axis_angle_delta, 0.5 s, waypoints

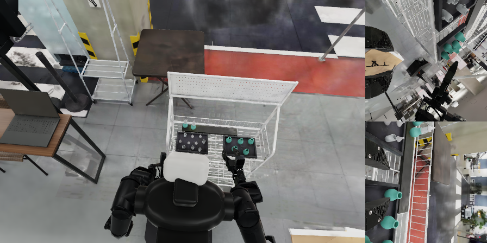R 401 -280 143, 92 10 -38, 12 -99 2, 52. L 245 -38 84, 14 -96 -25, -61 -28 74, 35. Camera -101 12 1335, 50 2 -87, 7 -100 2

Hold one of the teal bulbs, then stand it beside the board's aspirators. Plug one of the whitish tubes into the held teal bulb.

right position: 4.7 -6.3 -4.1; rotation: -0.03 0.99 0.13 13.6
left position: 7.2 -2.3 0.6; rotation: 0.74 -0.63 -0.25 21.8; gripper: 3.5
